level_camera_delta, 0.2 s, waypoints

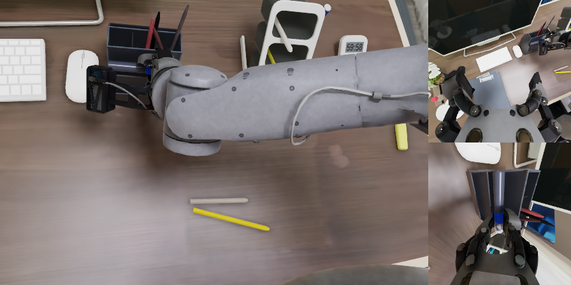R 40 676 344, -19 78 60, -4 -61 79, 18. L -287 434 168, 19 57 80, 97 3 -26, 121. Camera 802, 21 93 30, 98 -22 0

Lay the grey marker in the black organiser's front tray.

R499501500499499500482
